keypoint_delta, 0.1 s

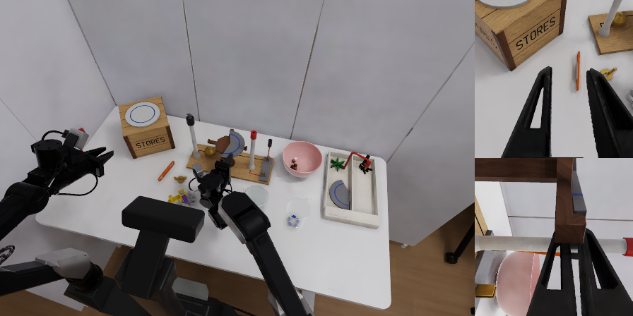R -22 838 616, 36 0 93, 0 -100 0, 6. L -381 688 526, 38 42 83, 91 -1 -41, 28. Camera 965, 0 81 59, 100 0 0

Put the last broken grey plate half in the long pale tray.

R499479499500495500500506500 L500500500504500498496501502
